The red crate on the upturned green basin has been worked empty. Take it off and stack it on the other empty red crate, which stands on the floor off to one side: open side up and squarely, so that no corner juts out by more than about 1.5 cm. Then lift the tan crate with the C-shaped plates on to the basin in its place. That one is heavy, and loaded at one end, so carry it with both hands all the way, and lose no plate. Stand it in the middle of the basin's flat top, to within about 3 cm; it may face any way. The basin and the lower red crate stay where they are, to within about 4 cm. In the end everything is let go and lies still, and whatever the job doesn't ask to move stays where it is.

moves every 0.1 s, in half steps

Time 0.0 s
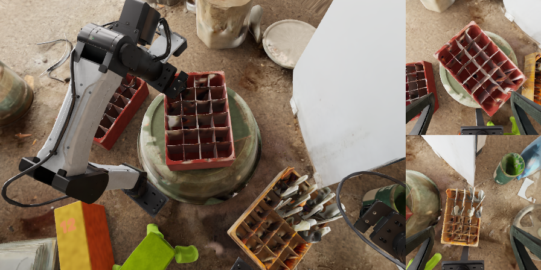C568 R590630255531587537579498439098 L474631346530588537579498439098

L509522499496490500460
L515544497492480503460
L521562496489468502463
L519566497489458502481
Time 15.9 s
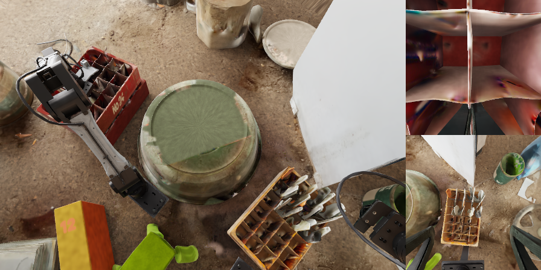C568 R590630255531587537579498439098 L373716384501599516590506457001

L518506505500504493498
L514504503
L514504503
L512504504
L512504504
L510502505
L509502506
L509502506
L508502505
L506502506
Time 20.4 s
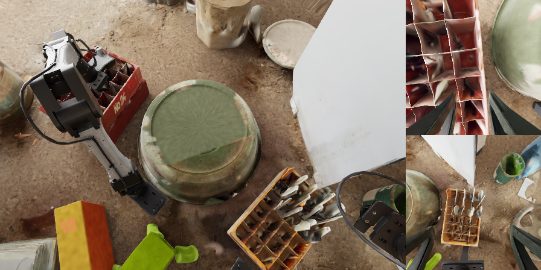C568 R590630255531587537579498439098 L401691379508598520585504447042

L571500440491492501500
L570500438491492501500
L570500438492492503500
L568502439492492503500
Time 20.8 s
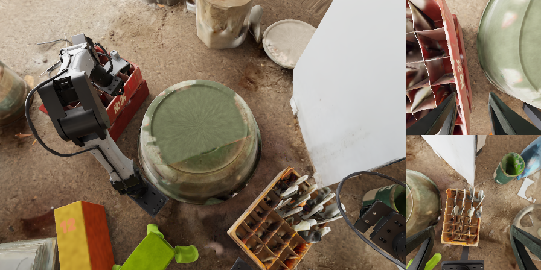C568 R590630255531587537579498439098 L416690374510597520583503445042

L566504440491490504500
L564506440491490504500
L562508438491490504500
L560508438492490505500
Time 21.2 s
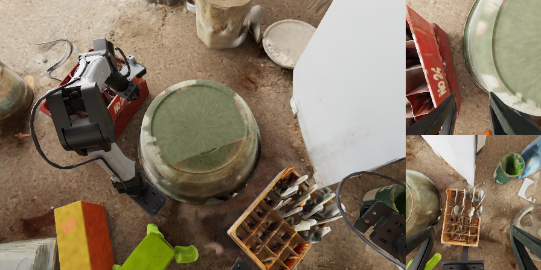C568 R590630255531587537579498439098 L431690369513597520581501442042

L557508437492490505500
L555510438490488507500
L551512439491488508500
L549514440491488508500
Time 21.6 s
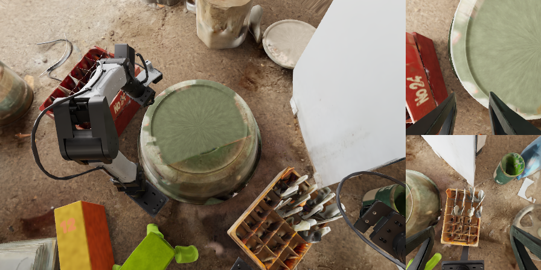C568 R590630255531587537579498439098 L446690364516597520579499439042

L546514439492488510500
L543514441492486510500
L542516440493486512500
L540518441493486512500
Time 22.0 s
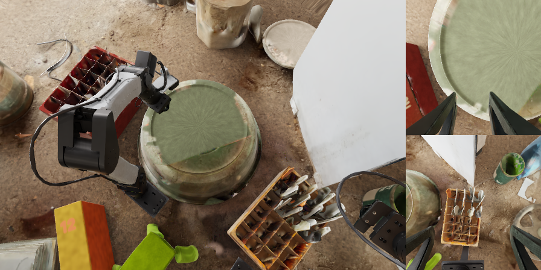C568 R590630255531587537579498439098 L460691357518597519577498436042

L539518442494486513500
L535520444494484513500
L534520445494484513500
L529520446496484512500
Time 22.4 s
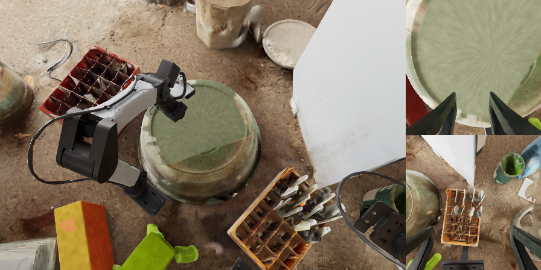C568 R590630255531587537579498439098 L474692350520597516575495434042

L529520446497484514500
L528520448499484513500
L528522451500484514500
R496524491498500501460 L525524453500484514500
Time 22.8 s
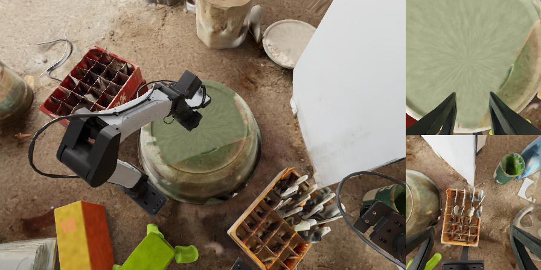C568 R590630255531587537579498439098 L486693343522596515573494432042

R493548481497502502460 L524528456501484516500
R488564474495502503475 L522532457501484516500
R487566468497504502493 L522538460499482517500
R486570467497504502500 L521540463499482517500
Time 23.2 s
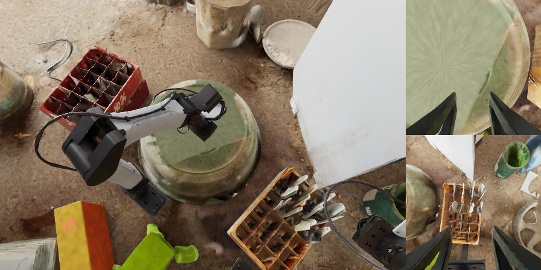C568 R589641252529589534578499438053 L500695333524596514571493429042

R484572465497504502500 L523538469502482518500
R486574467495502503500 L529532474504482517500
R486576467495502503500 L536524482507482515500
R487576468496502505500 L543516489509482511500
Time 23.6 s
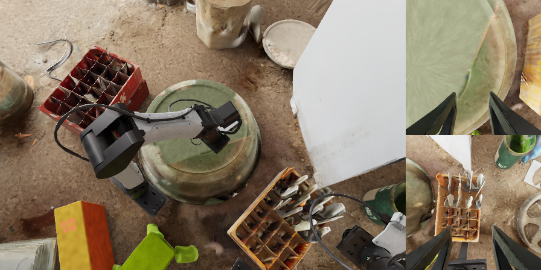C568 R586654246528591531577498436053 L510700324521597510570492429042

R484576468496502505500 L546516490511484510500
R485576469498502504500 L546518490511484510500
R483576470498500504500 L544520491512484511500
R482576471498500504500 L545520492514484510500
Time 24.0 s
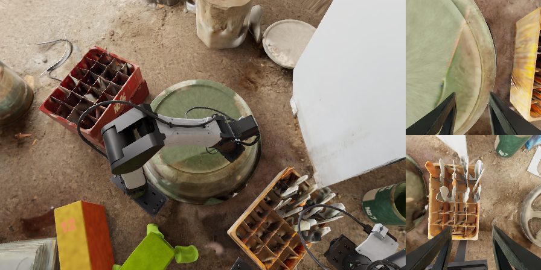C568 R584668240527593527575498434053 L522703316521597510569492428042

R482578471498500504500 L549520495513484509500
R483576473499500506500 L549520495513484509500
R483578473497500507500 L550520496514484507500
R481578474499500506500 L550520496514486507500
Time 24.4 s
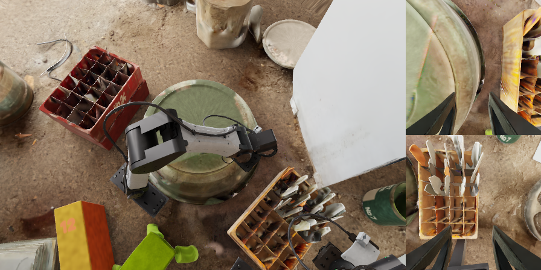C568 R582681235525594524573498432053 L535706309522597510568492427042

R479578475499500506500 L548522497514486507500
R481576474499500506500 L548522497514486507500
R481578474499500506500 L548524497514486510500
R481578474499500506500 L548526497514486510500
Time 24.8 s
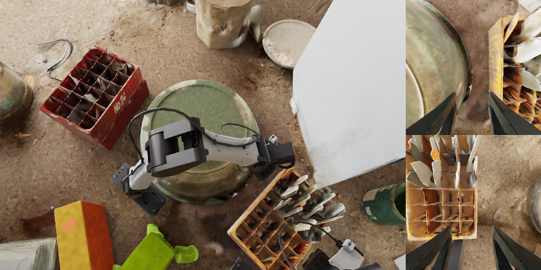C568 R580694229523595520572497430053 L548708303523597509568491427042

R479578475499498506500 L548526497515486509500
R479576475499498506500 L545526500515486509500
R479570478498498508500 L538524504515488509500
R481554486500498507500 L521520515515486509500
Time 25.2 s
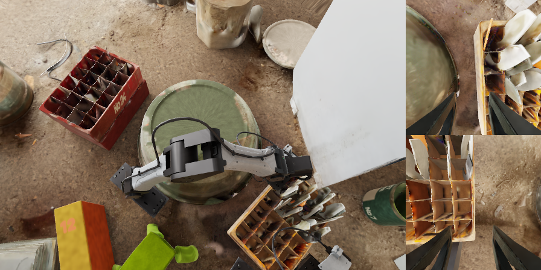C568 R578704225523596518571496429053 L558711296523597509567491426042

R484546489502498506500 L514518522516486511500
R485540491 L511518524516486511500
R485536491502498506500 L511518524515488509500
R485532495502498506500 L502518525515488509500
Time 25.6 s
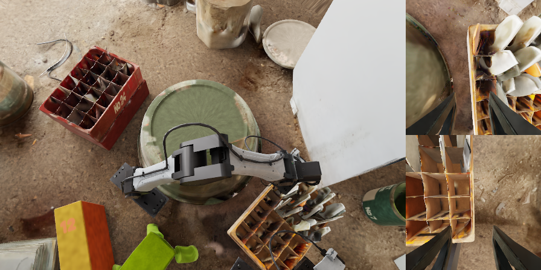C568 R577711222522596517570496429053 L564712293523597509567491427042

R489526498 L497516528515488509500
R487524499 L495516529516488511500
R489522498 L493516530516488511500
R489522498 L493516530516490511500
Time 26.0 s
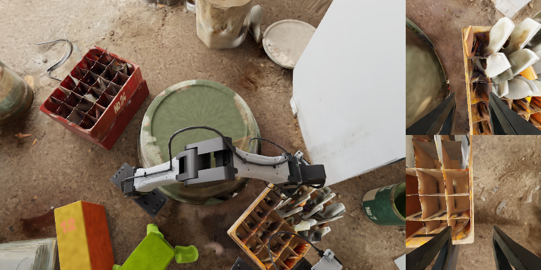C568 R577715221521596516570496429053 L568713292523597509567491427042

R487522499503498505500 L493516530516490511500
R487516501 L490516533515490509500
R489510502 L485514536515488509500
R491508504 L479514537515488509500
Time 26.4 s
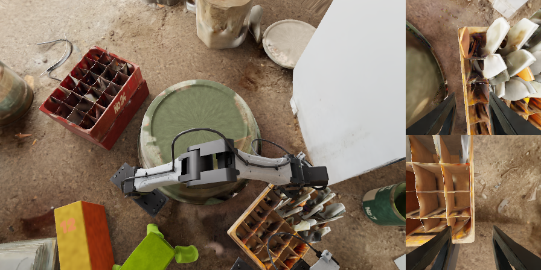C568 R576717220519597515571497429053 L569714291523597509567491426042

R493506504 L480514539515488509500
R492506505 L480514539516488511500
R492506505 L480514539516488511500
R493504504 L482512535514490507500
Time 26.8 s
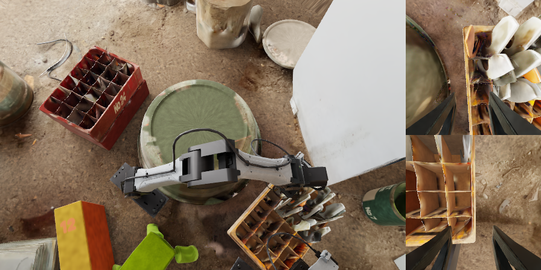C568 R575717221518597516571499430053 L568715292520597512569495428042

R498502504 L490504528512492504500
L493500519508496502500
L493502512
L495502508
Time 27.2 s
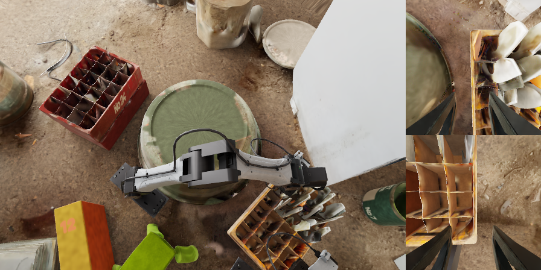C568 R575717221518597517571500430053 L567715294520597517570498429042

L495502503
L495502503
L496502500
L496502500
L496502500
L496502498
L496502498
L496502498
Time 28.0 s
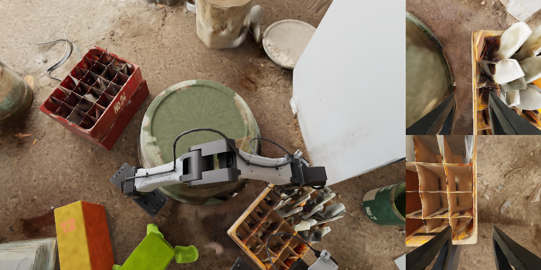C568 R575717221518597517571500430053 L567715295519597517571499429042

hold
hold
L503496498
L503496498
R501520497 L501516497
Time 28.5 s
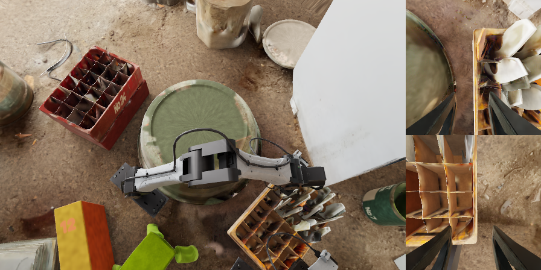C568 R575718221519597518571499430053 L566716295519597517571499429042

R500542496 L498536497
R493562493 L492558495
R485572491497500507500 L490574495
R488568496497500507500 L489582498497502507500
